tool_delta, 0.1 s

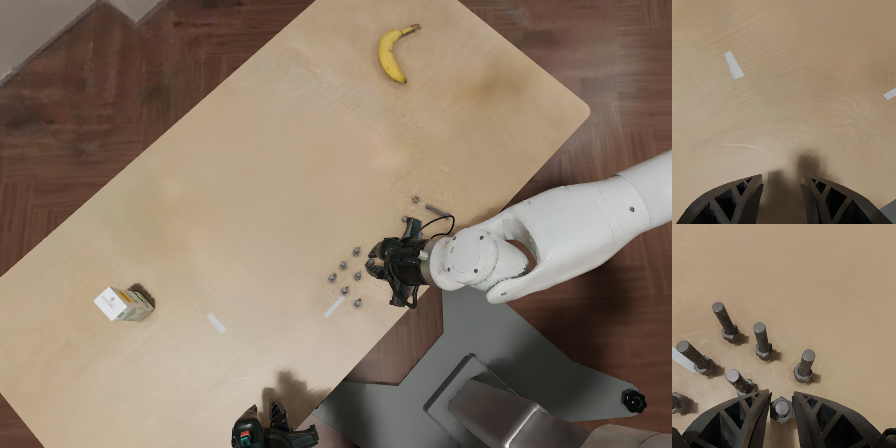R 59 838 127, -58 80 13, 22 0 97, 12. L -119 760 -114, -15 86 48, 95 0 30, 21. Camera 892, -1 97 23, 100 1 0

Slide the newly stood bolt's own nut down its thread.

R494500511499488499495 L500500500500500500500
